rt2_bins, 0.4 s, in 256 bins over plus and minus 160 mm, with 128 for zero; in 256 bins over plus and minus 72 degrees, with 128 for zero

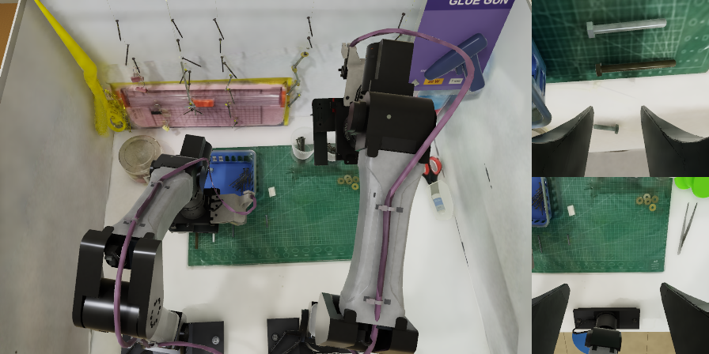R 275 -190 307, 45 0 -89, 0 -100 -1, 87. L 252 130 44, -4 -1 -100, -100 5 4, 45. Camera -26 -32 920, 40 -3 -92, -5 -100 1

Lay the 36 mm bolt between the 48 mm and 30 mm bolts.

0 128 128 128 128 128 128 0 140 181 126 128 128 123 98
